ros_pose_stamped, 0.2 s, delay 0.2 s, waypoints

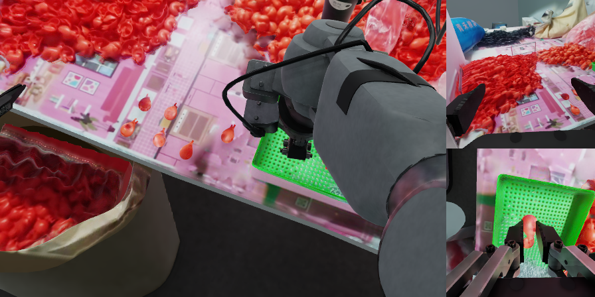R 515 -90 76, 13 3 -99, 96 24 13, 17. L 420 320 179, 93 -27 -26, -27 -96 3, 100. Camera 155 -135 959, 33 15 -93, 41 -91 0
right_pose: {position: {x: 0.5148, y: -0.0902, z: 0.0759}, orientation: {x: 0.616, y: 0.785, z: 0.050, w: 0.041}}
right_gripper: {position: 0.0173}
left_pose: {position: {x: 0.4196, y: 0.3199, z: 0.1788}, orientation: {x: 0.789, y: -0.101, z: 0.599, w: 0.093}}
left_gripper: {position: 0.1004}

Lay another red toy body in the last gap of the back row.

right_pose: {position: {x: 0.5177, y: -0.0659, z: 0.0791}, orientation: {x: 0.587, y: 0.807, z: 0.048, w: 0.037}}
right_gripper: {position: 0.0111}
